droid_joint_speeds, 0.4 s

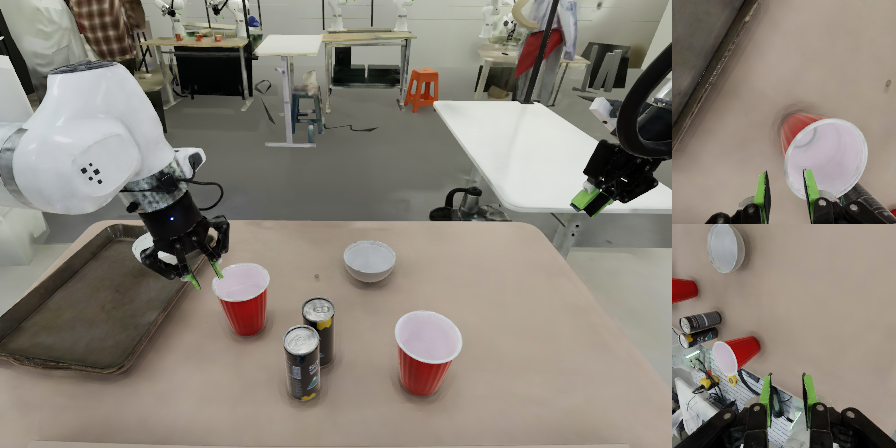R joints 11 -11 -29 -116 23 91 -29, 454 -447 251, -9 53 -84, 14 -83 -54, 30. L joints -23 -23 -6 -146 -11 134 -50, 393 179 143, 10 -18 -98, 48 -85 21, 30. Camera -90 -35 569, 83 0 -55, 0 -100 1

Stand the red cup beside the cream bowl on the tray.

[0.00, 0.00, 0.00, 0.00, 0.00, 0.00, 0.00, 0.64, -0.01, 0.04, -0.01, -0.02, -0.01, 0.06, -0.01, 0.65]
